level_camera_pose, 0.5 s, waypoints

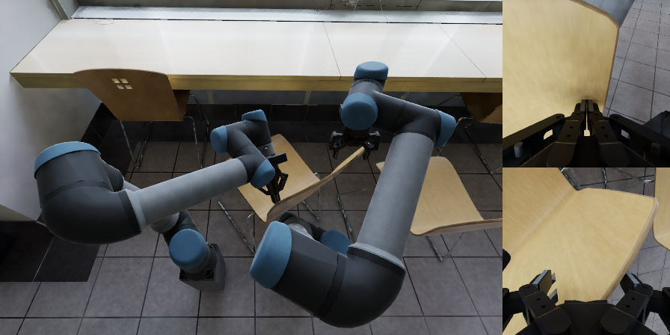R 344 611 452, 13 97 -21, 98 -16 -13, 85. L 95 706 340, 28 67 -69, -93 0 -38, 1. Camera 684, 1 83 55, 100 -1 0
R586653363513597479598484487085 L524677335528567431407500462001

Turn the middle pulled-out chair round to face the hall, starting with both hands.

R588652369513597482599486495085 L528675335528567431407500462000
